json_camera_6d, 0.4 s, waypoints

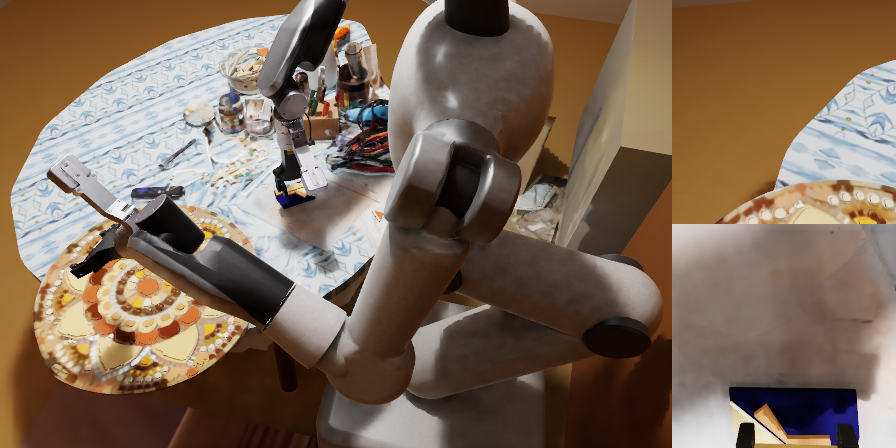R -90 -83 1207, 1 64 77, -91 32 -25, 45. L -418 47 925, -74 15 66, 39 -71 59, 69. Camera 924, 0 -64 -77
{"right": {"position": [-0.090, -0.083, 1.207], "rotation": [0.408, 0.700, -0.586, -0.913, 0.322, -0.251], "gripper": 0.045}, "left": {"position": [-0.418, 0.047, 0.925], "rotation": [-0.554, -0.693, -0.462, 0.389, -0.706, 0.593], "gripper": 0.069}}

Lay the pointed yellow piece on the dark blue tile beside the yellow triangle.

{"right": {"position": [-0.090, -0.079, 1.205], "rotation": [0.405, 0.700, -0.589, -0.914, 0.317, -0.253], "gripper": 0.034}, "left": {"position": [-0.418, 0.047, 0.925], "rotation": [-0.554, -0.693, -0.462, 0.389, -0.706, 0.593], "gripper": 0.069}}
